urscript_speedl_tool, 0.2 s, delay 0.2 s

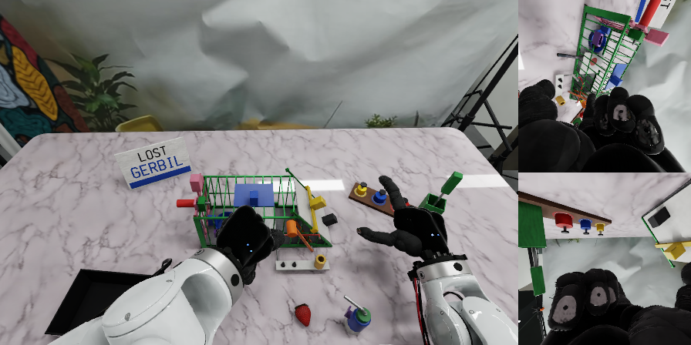R 283 497 349, -57 52 64, -41 50 -76, 96, tips -48 -86 199, -44 -209 193, 4 -124 127, 12 -119 122, 28 -129 114. L -15 456 238, -3 96 27, 45 -23 86, 60, tips -45 120 191, -41 190 189, -11 135 117, 3 131 110, 8 131 91. Camera 615, 1 73 69, 100 -1 0

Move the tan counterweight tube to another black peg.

speedl(in_tool([0.000, 0.000, 0.000, 0.00, 0.00, 0.00]), a=5) # right
rq_move(0) # right
set_thumb([0.000, 0.000, 0.000]) # right
set_index([0.000, 0.000, 0.000]) # right
set_middle([0.000, 0.000, 0.000]) # right
set_ring([0.000, 0.000, 0.000]) # right
set_little([0.000, 0.000, 0.000]) # right
speedl(in_tool([-0.191, 0.126, 0.074, 0.00, 0.64, 0.81]), a=5) # left
rq_move(136) # left
set_thumb([0.019, 0.019, -0.004]) # left
set_index([0.016, -0.018, -0.004]) # left
set_middle([0.000, 0.000, 0.000]) # left
set_ring([0.000, 0.000, 0.000]) # left
set_little([0.000, 0.000, 0.000]) # left
